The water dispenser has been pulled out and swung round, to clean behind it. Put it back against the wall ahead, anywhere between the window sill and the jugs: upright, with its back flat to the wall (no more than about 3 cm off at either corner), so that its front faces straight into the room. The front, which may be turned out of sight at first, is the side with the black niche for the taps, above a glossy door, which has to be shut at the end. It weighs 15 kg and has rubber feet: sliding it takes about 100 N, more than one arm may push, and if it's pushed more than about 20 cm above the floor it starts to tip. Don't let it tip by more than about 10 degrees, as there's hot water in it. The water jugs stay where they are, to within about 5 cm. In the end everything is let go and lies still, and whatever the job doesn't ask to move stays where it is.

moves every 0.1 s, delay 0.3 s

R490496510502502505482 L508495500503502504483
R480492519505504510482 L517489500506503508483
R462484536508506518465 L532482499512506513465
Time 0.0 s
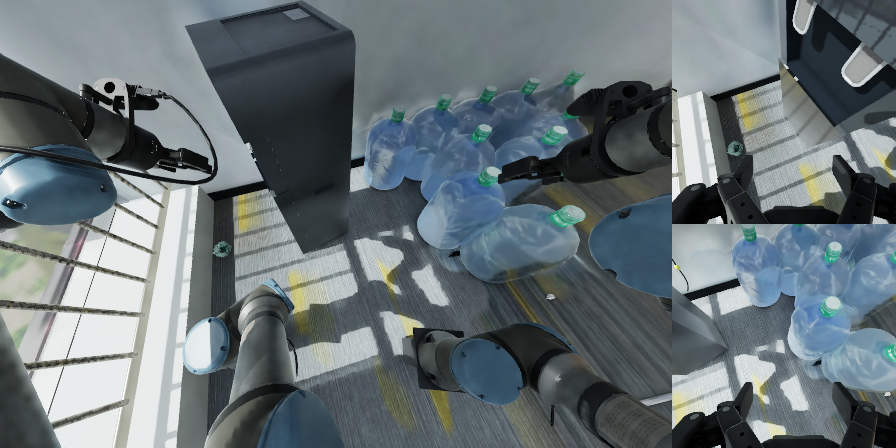C561 R600590327505589545600498491087 L408587339502588547600501493088

R451480545510507523480 L540479499515507515479
R443479551509507526466 L545479500518508513465
R443479550508507526481 L546480501517508510479
R443478549507505526466 L546482504517508506465
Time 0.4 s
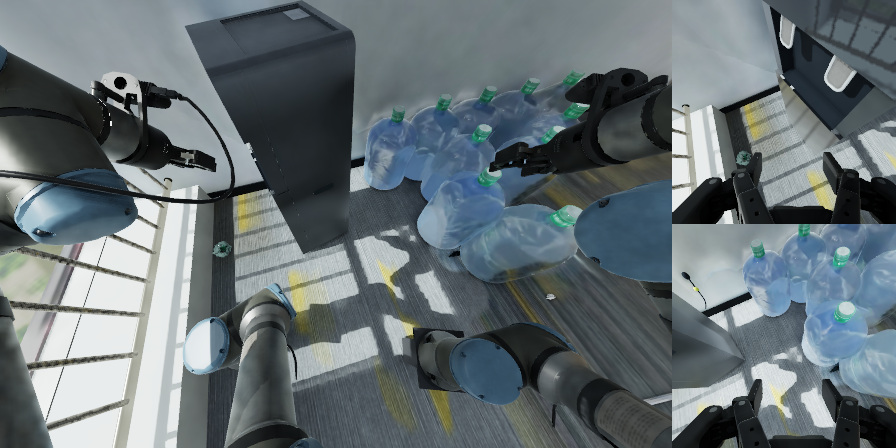C561 R591586336495585552598514486062 L415583339495583556598514489064

R443478549506504527480 L547483506517508504479
R442478548505502527465 L547484510517508500465
R442478548504502527480 L549484512517508498478
R441477547503501526483 L552483517517508496483
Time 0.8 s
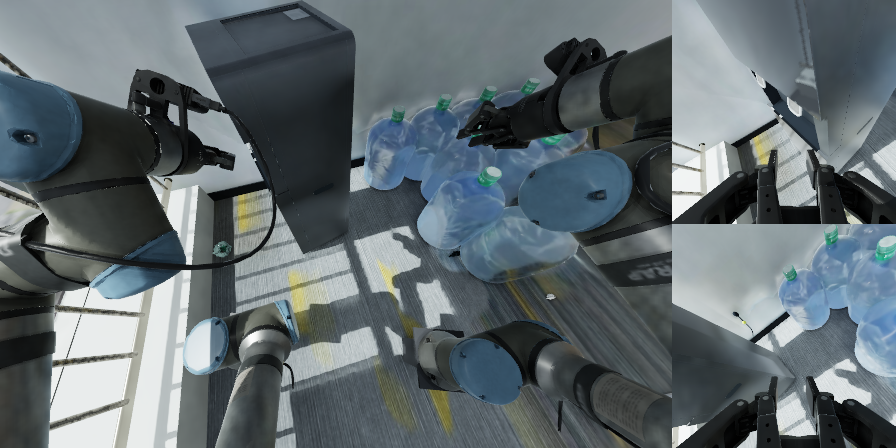C561 R570578354472574561586548482027 L432575340492567573594529484029

R441477546503500526500 L554482520517508494500
R441477545503497526500 L557479526518508492500
R441477544503496527500 L559478530518508490500
R443478543502495525500 L562476535518508488500
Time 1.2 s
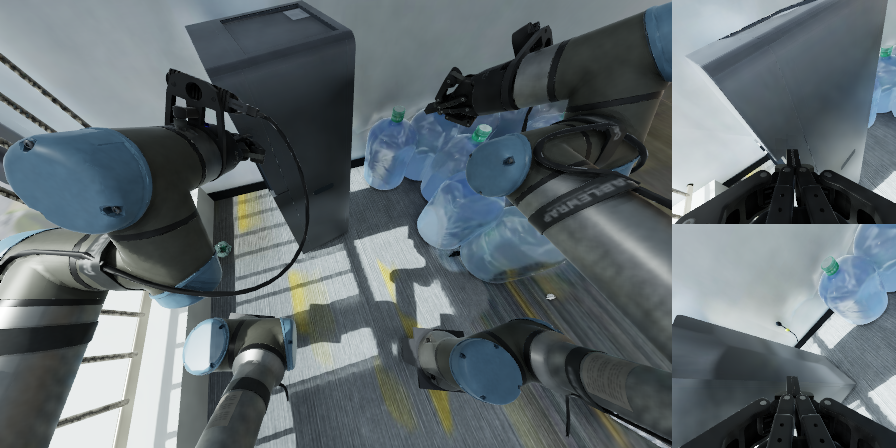C561 R549570372451557566564575483000 L451568345502549587593530481000

R444478541502495524500 L562475538518508486500
R447480537503494522500 L561474541520507484500
R448480535504493522500 L560476542521507483500
R453483530505492519500 L555482542521506482500
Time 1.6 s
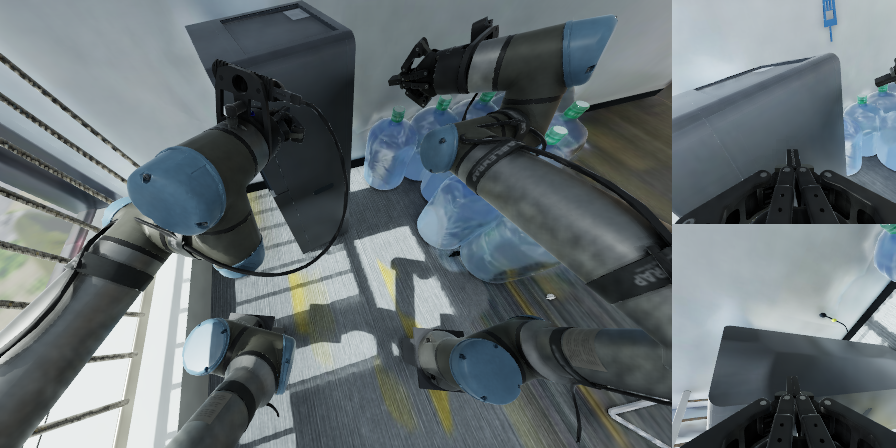C561 R527562388432535564537592488000 L473560356516526595595522478000

R456485527505492518500 L550486540520505483500
R467490519504493513500 L536494531517504486500
R474493514503495510500 L526498524513503489500
R488497507502497505500 L512501512507502494500
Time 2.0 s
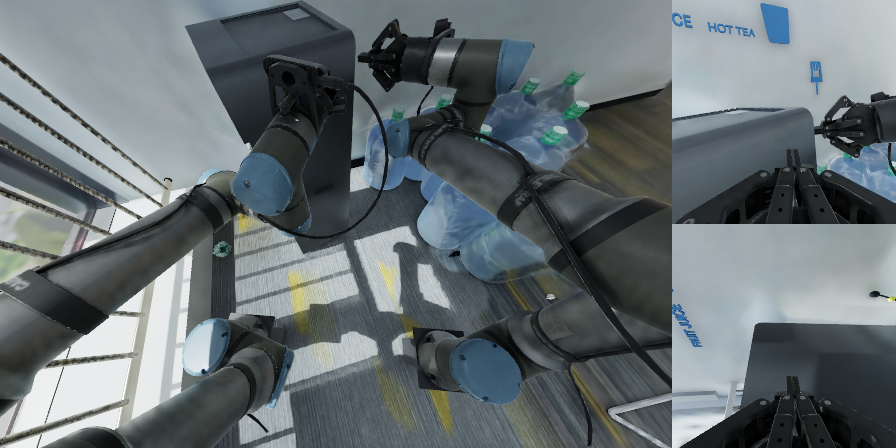C561 R509555400420512559512599496000 L494551372527495596596508474000

R494499503 L506501505503501497500
hold
hold
hold
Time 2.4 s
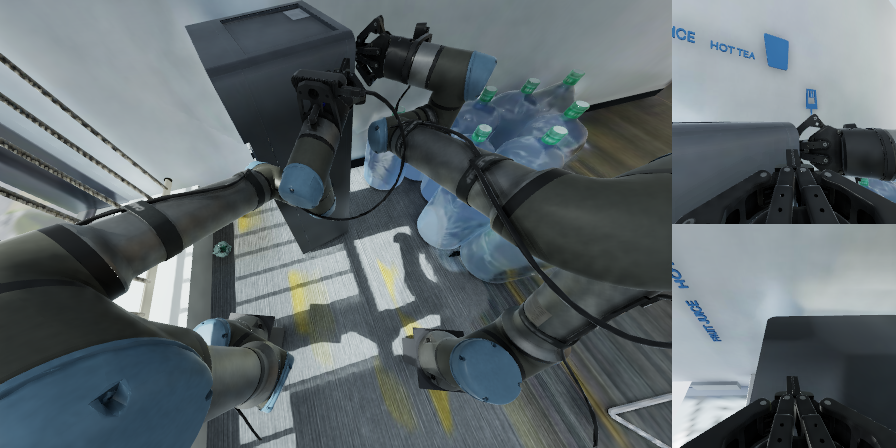C561 R501552405416500554500600500000 L502550379528477593596500471000

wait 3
R499500499 L500500501
R498500499 L499500502
R498500499 L499500502
R497500498 L499499502
R497501498 L499499502
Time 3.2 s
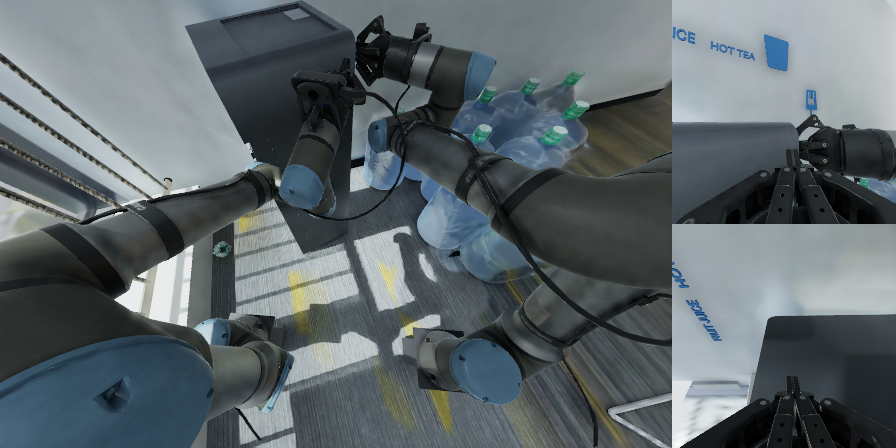C561 R501552405416500554500600500000 L502550379528477593596500471000

R497500498 L499499502
R497500497 L499499502
R497499497 L499498502
R497499497 L498498503
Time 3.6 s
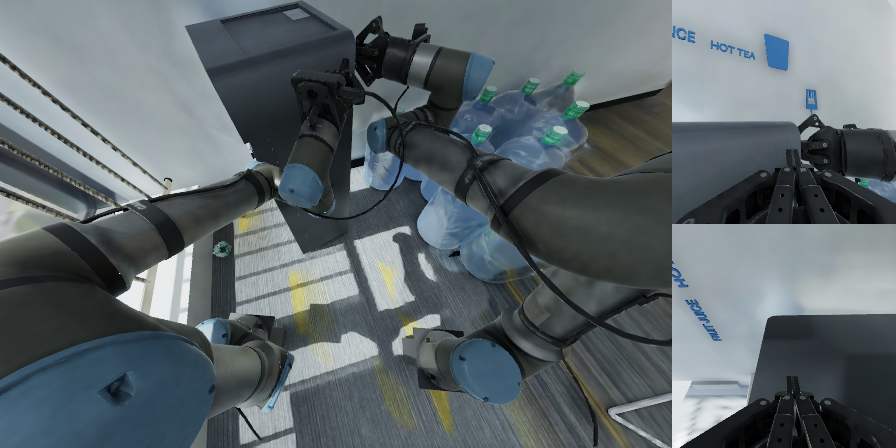C561 R500552405416500554500600500000 L502551380528477593596500471000

R500500500 L500500500
hold
L500500499
hold
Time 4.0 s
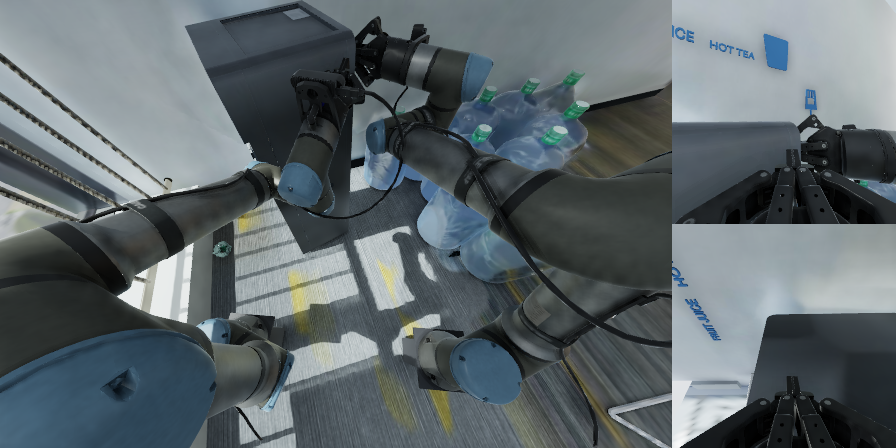C561 R499552405416500554500600500000 L502551380529477593595500470000

hold
R499499499
R498499499
R498499499
R497499498
R497499498
R497500497
R497500497
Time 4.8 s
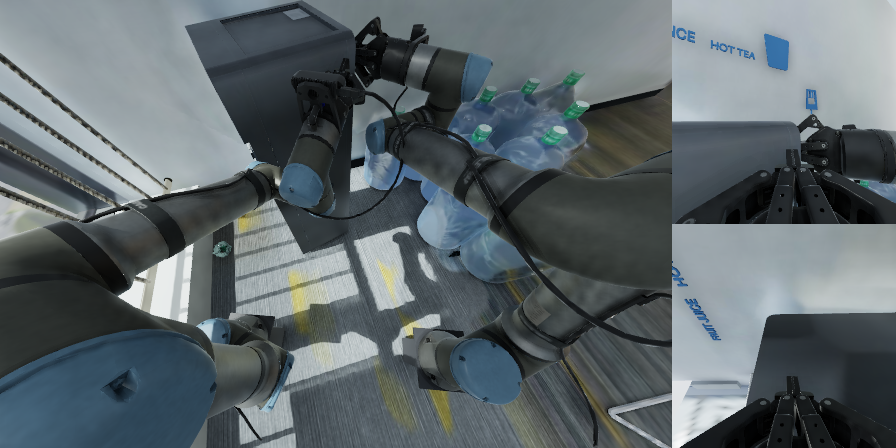C561 R499553405416500554500600500000 L502551380528477593596500471000

R497500497
R498499498
R498499498
R497499497
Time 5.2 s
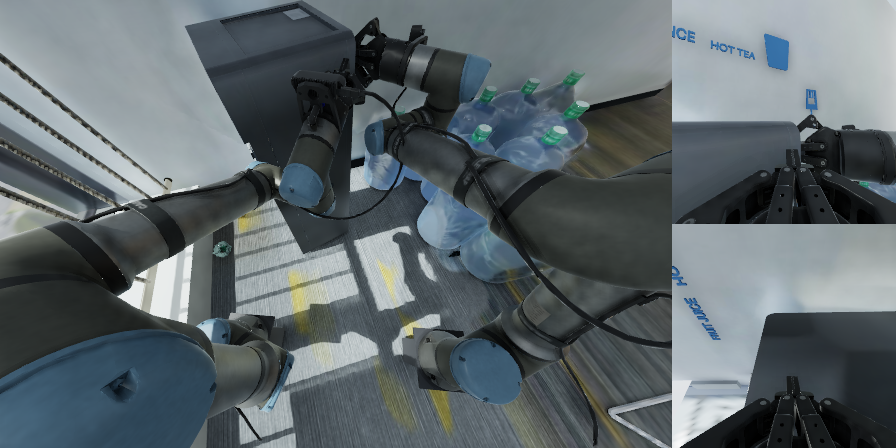C561 R498553404416500554500600500000 L502551380528477593596500471000

R497499497
R500500500
hold
R501500500
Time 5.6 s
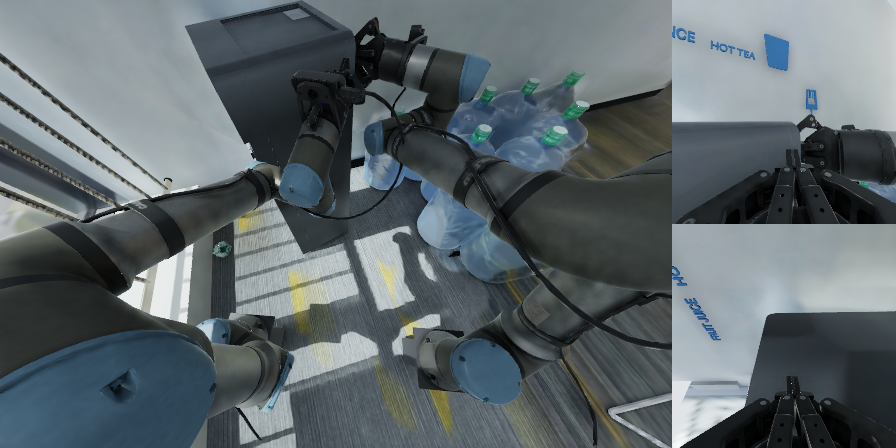C561 R498553404416500555500600500000 L502551380528477593596500471000

hold
hold
hold
hold
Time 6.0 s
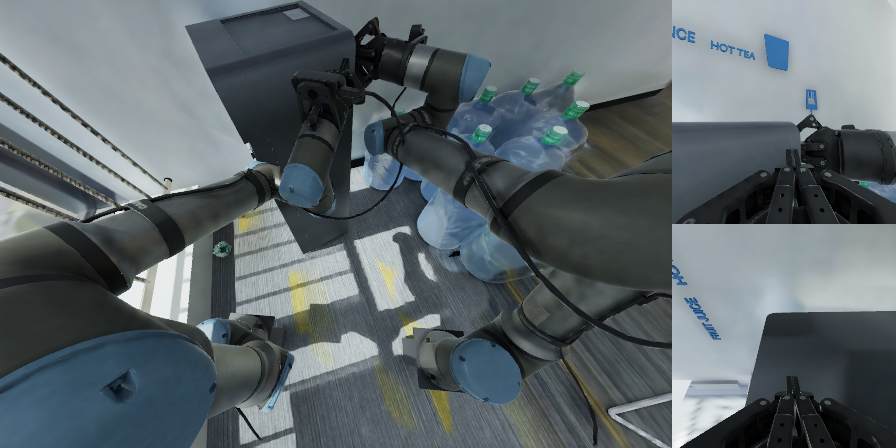C561 R498553404416500554500600500000 L502551380528477593596500471000

L500500501
L499500502
R499500502 L499500503
R499500502 L498501503
R499500502 L498501504
R499500502499501500500 L497501504
R497499502 L497501505
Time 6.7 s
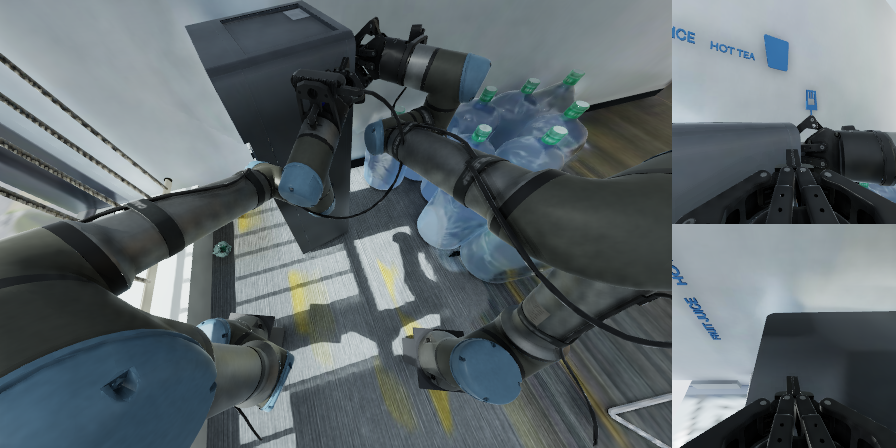C561 R498552404416500554500600500000 L502550380529477593596500471000

R496499502 L496501506499500500500
R495497500 L495500505
R496498500 L494500505
R495499500 L494500504
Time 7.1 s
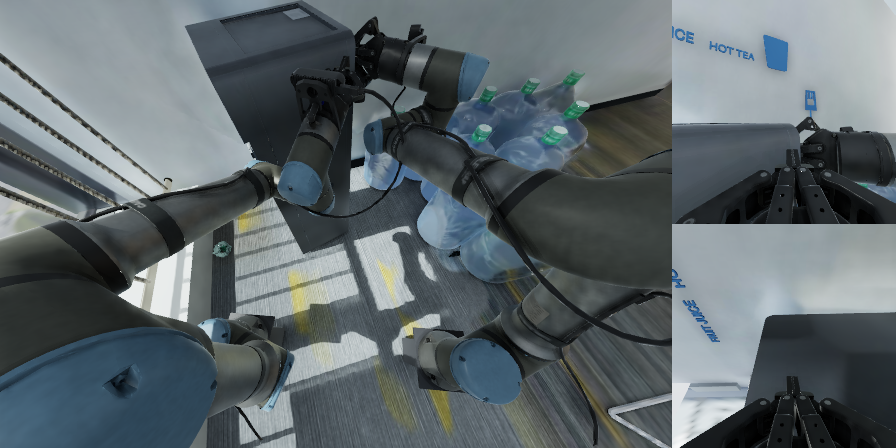C561 R498553406417501555500600499000 L502550381529477593595500470000

R494499500500499499500 L493500504499499499500
R493499500 L492499504
R493498499 L492499504
R492498498 L492499503
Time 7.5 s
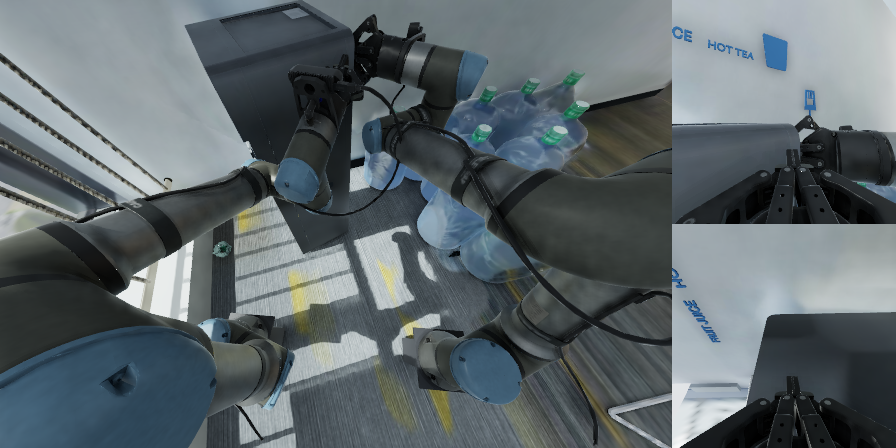C561 R497552406417500555500600499000 L502549382530477593595500469000

R491498498500499499500 L492500503
R491498498 L492500503
R492498498 L492500503500499499500
R492498499 L493500505499498499500
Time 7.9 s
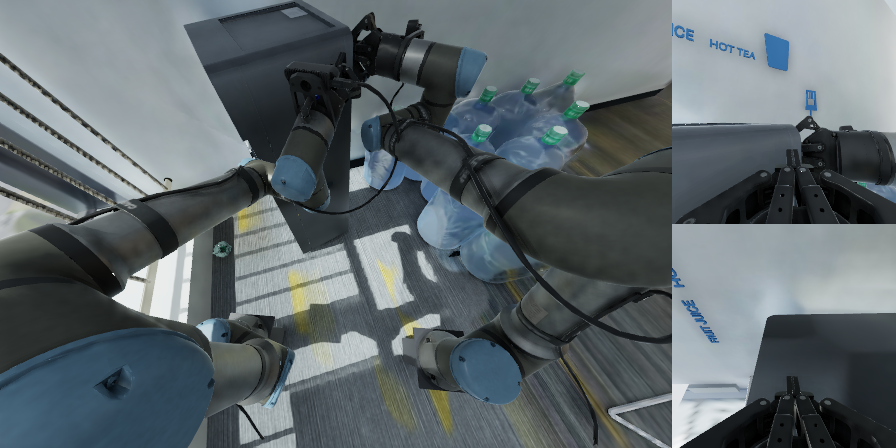C561 R496551407417501555501600499000 L500549382530478593595499469000

R492498500 L493500507
R492498503500498499500 L494500509498496499500
R493498503500497499500 L494500510499496499500
R493498505500496499500 L496501512498495500500
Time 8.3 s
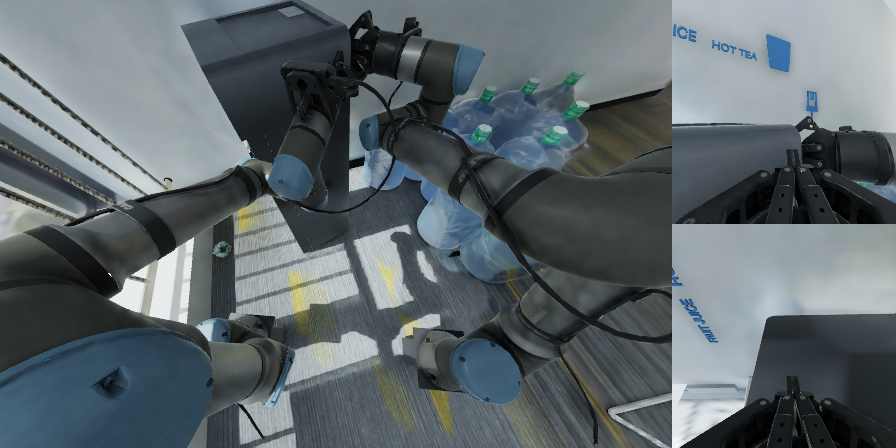C561 R495551408417502556502600499000 L499548383529477593595498469000

R495499506500496500500 L498501513498495500500
R495499509500496500500 L499501516498494500500
R496499511500495500500 L500502518498493500500
R496499512500495500500 L500502519497493501500
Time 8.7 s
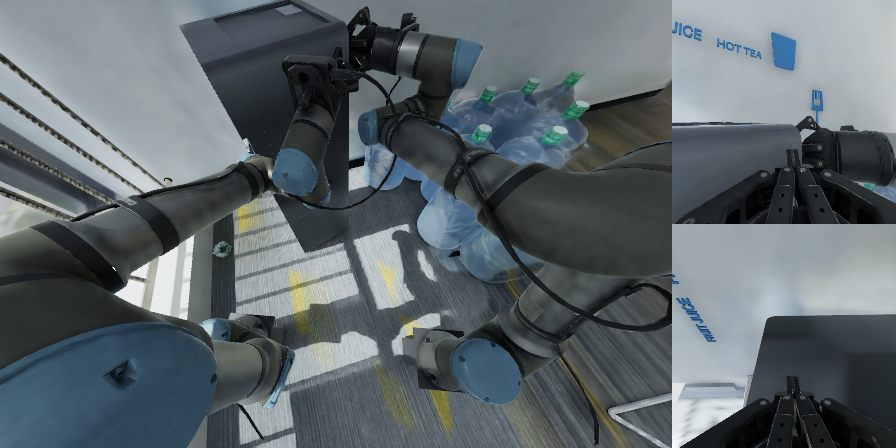C561 R494550410416503554503600499000 L498547385526479594596497473000

R496500512500495500500 L500502520497492501500
R497500512500495500500 L500502520497493501500
R497500513500495500500 L500502520497492500500
R496500511500495500500 L499502518497493500500
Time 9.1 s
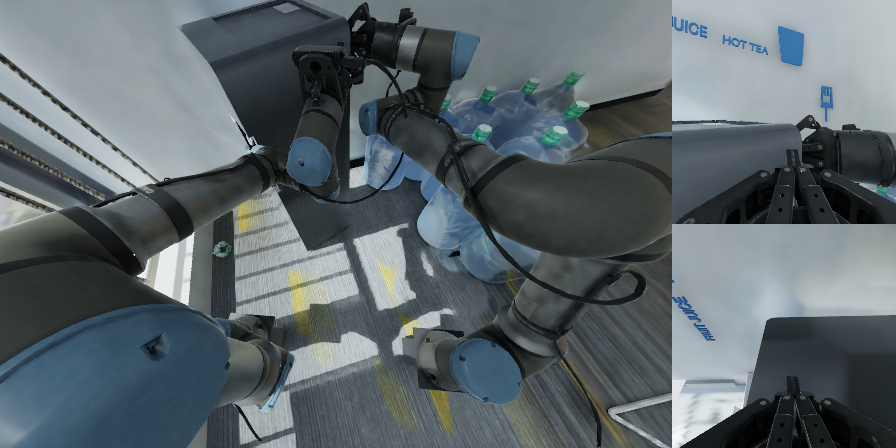C561 R493550415413503550503600499000 L499547391519481596598497480000

R495500511500495500500 L499502518497493500500
R495500511500495500500 L499502517498494500500
R495500511501496500500 L499502518498493500500
R495500510501496500500 L499503517498494500500
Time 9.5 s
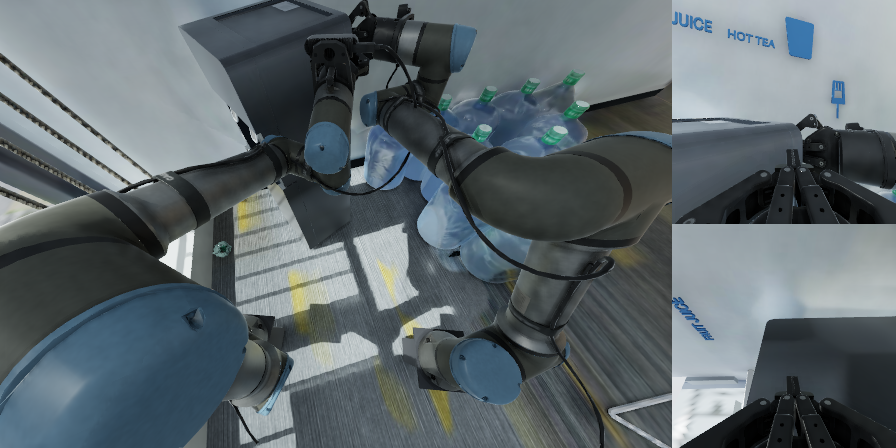C561 R493550421411503546503600499000 L501547397511485598599497488000

R496500509500496500500 L498503516497494501500
R495500509500495500500 L497502515497494500500
R495500509500496500500 L497502515498494500500
R495500508500497500500 L496502514498494500500
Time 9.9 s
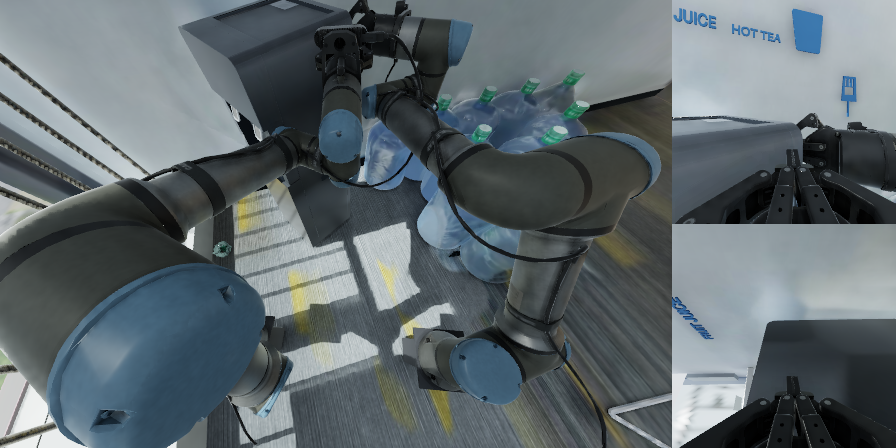C561 R493550426409503542503600500000 L502547403505487599600497495000

R496500506500497500500 L497502512498495500500
R496500504 L497502510498496500500
R496500503 L496502509499497500500
R495499501 L496502507
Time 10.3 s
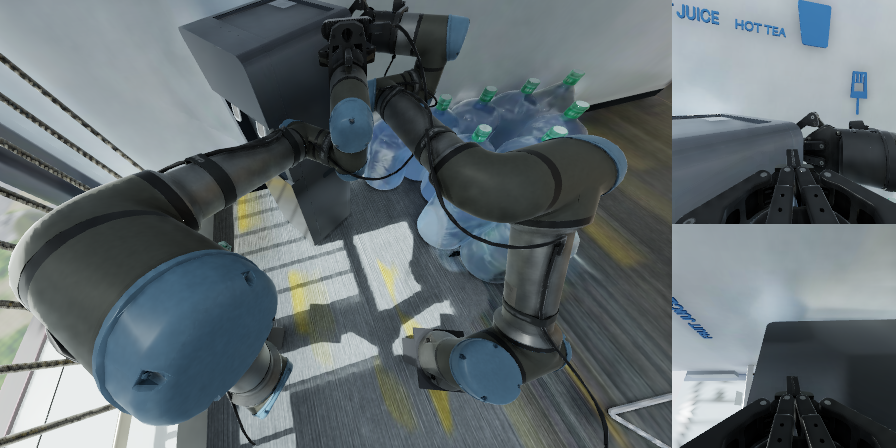C561 R492550430408503539503600499000 L502547407499490599600497501000

R495499500500498500500 L496502506500497500500
R498500498 L498503504
R500501497 L500504503
R504503496500498501500 L503505502499499501500
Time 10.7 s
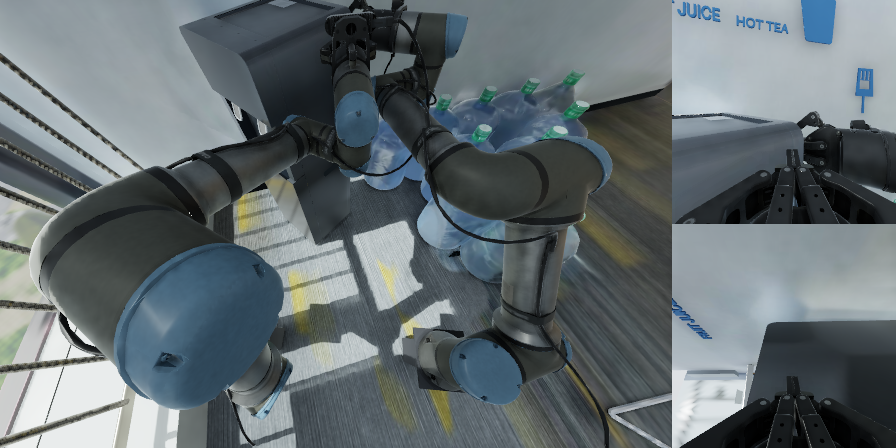C561 R492550432407503538503600500000 L502547410496491600600497503000

R506503496 L505506502
R508504496500499502500 L507507501500499502500
R508504496 L509507501
R506503495 L510506500
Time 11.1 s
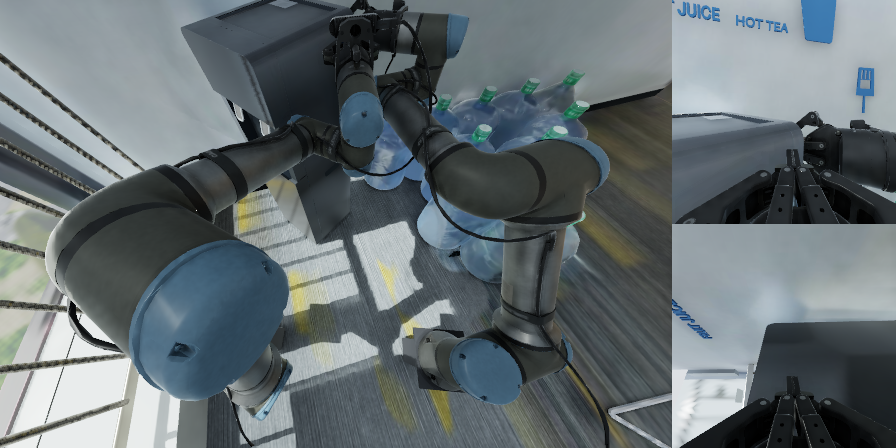C561 R494551432407502537502600499000 L504548410495491599600497504000

R504502495500498501500 L508505501499500501500
R500500500500500500500 L500500500500500500500
R500500500 L500500500
R498497503
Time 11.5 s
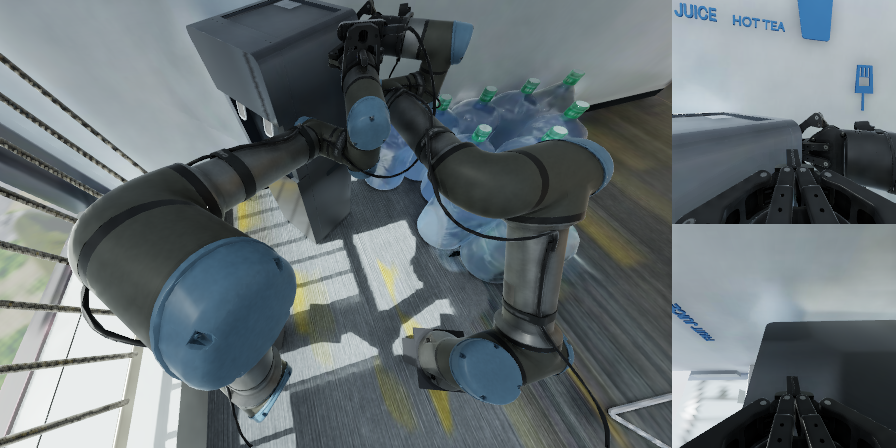C561 R497553433407501537501600499000 L507550410495491599600499505000

R499496500 L501502500
hold
hold
hold
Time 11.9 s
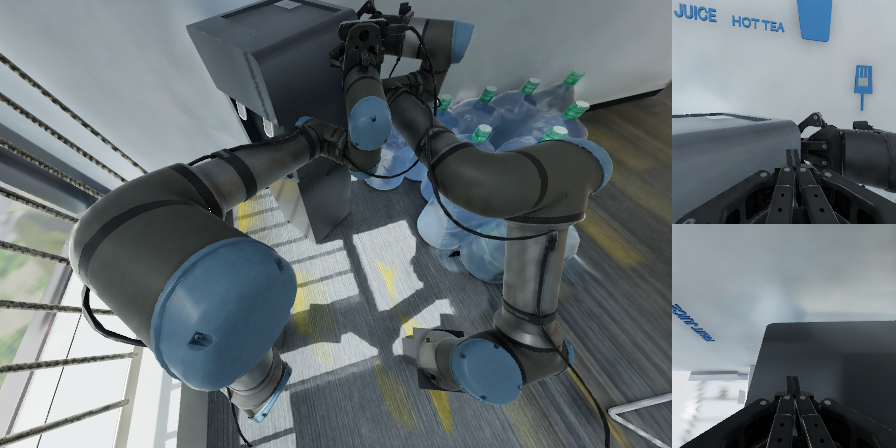C561 R498552433407501538501600499000 L507550410495490599600499505000

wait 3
R499498506497502501500 L500499487501499501500
R499496513494505502500 L500498473503497503500
R501489522492510504500 L493492450507496503500
R503484525492512504500 L485488438511495503500
R507473520500512504500 L469480438515497500500
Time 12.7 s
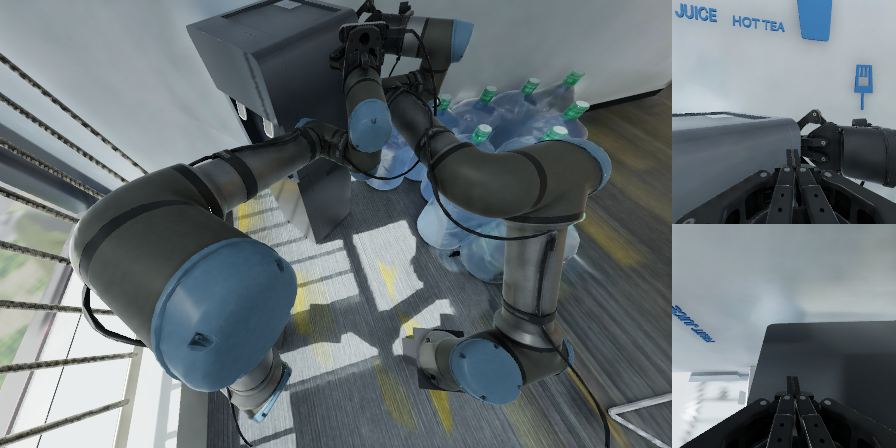C561 R497552434408501539500600497000 L507550408494490599600499506000

R510466512508510504500 L459475446518499499500
R513460497520507502500 L449466458522503497500
R513457487527504500500 L446462464525505498500
R512464478533503497500 L449462470526506500500
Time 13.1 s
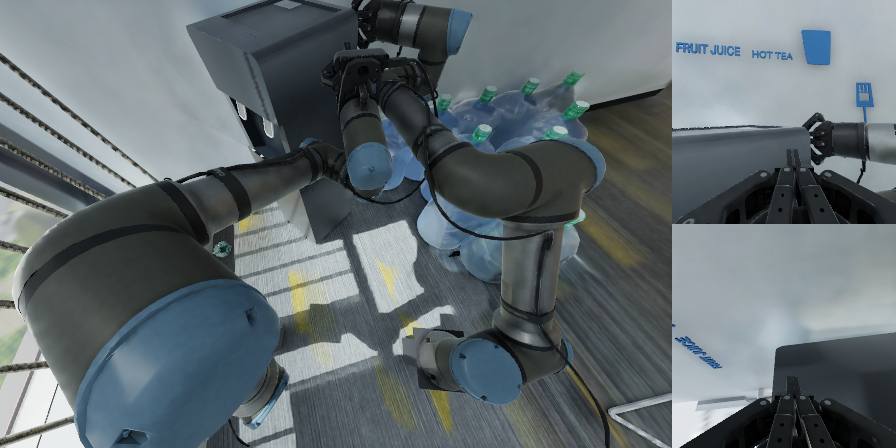C561 R499546443414499551495600492000 L500546387490475596599500511000

R512466474534502497500 L454465470525506502500
R509477470535503496500 L463470471523506504500
R507480468535503495500 L467474471522506506500
R504488467535504495500 L475481472520506508500
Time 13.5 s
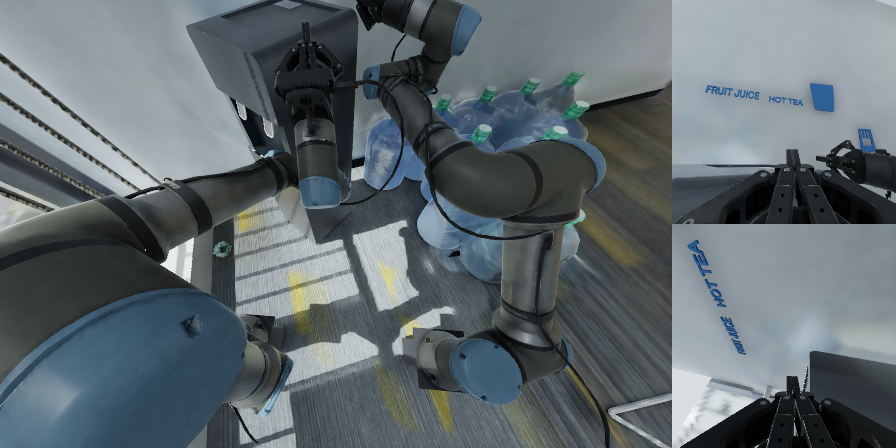C561 R503531438417481553495596527000 L481533374495447585600496504000

R502488465534504495500 L478485473518506509500
R500495464534505495500 L484492474515505511500
R498499464534506495500 L486497475514505512500
R496501462534507496500 L491505478512505513500
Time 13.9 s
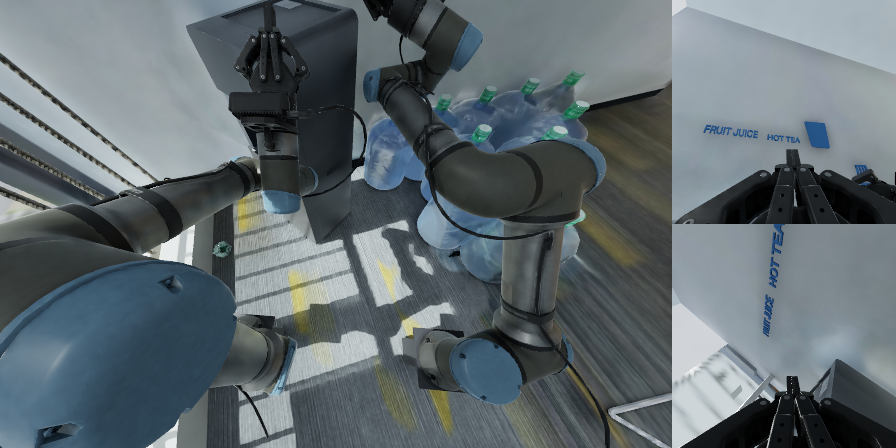C561 R505525426417464543503575567000 L470525364506426567600504496000

R494502462534508497500 L492509481510505513500
R491506461534509499500 L494515486507505513500
R490509460534509499500 L494518488505505513500
R486513459533511501500 L494524494503505512500
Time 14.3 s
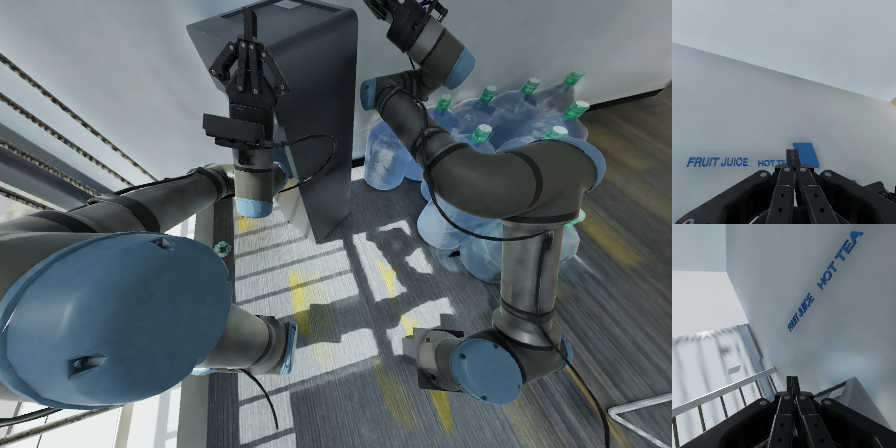C561 R504525413418452532512539591000 L465524355522418552597521491000

R484514458533512502500 L493527498501504511500
R477518455531515506500 L490531505498506506500
R474520453530517509500 L487533508495507503500
R465525452521520513500 L482531516492510493500
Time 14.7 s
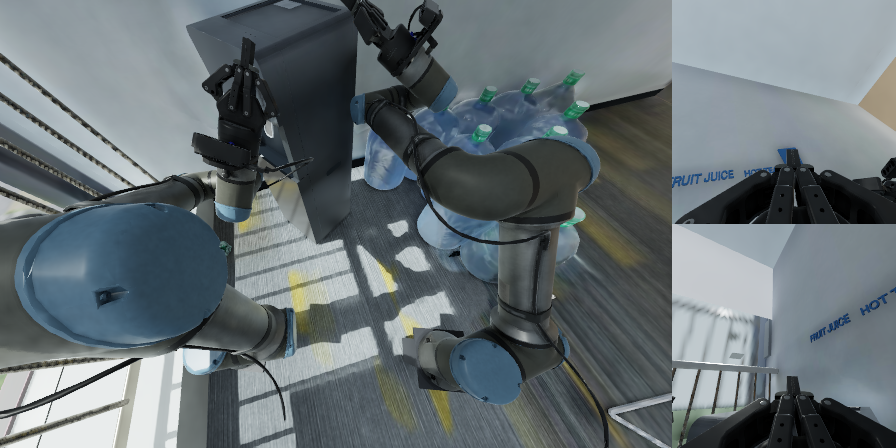C561 R500529399421442519525497597000 L463532352539420545592537487000

R461528454513521515500 L478527521491511485500
R462530464500518512500 L479520523491511477500
R468529475493515509500 L482515522492509475500
R478523487490510505500 L489510517493506479500
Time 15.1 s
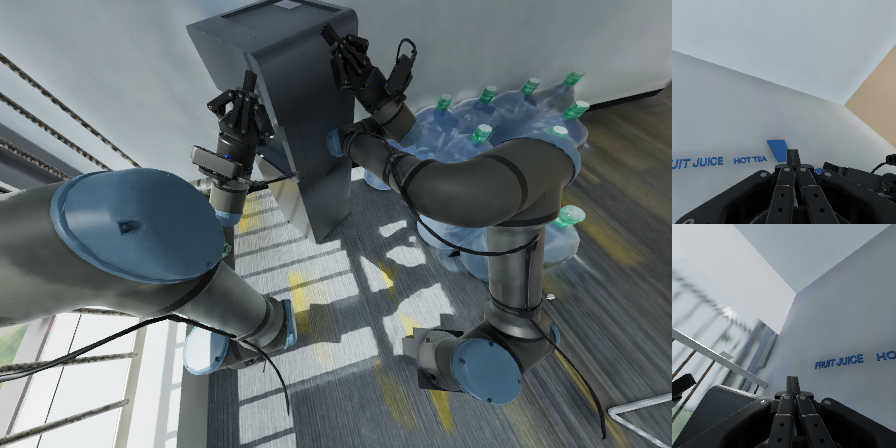C561 R489538382433428514548471583000 L458544355543422547590535475000

R483518491491508504500 L492509514495505484500
R493508496495504501500 L496504507498502492500
R497502497 L498501503499501497500
R502498499
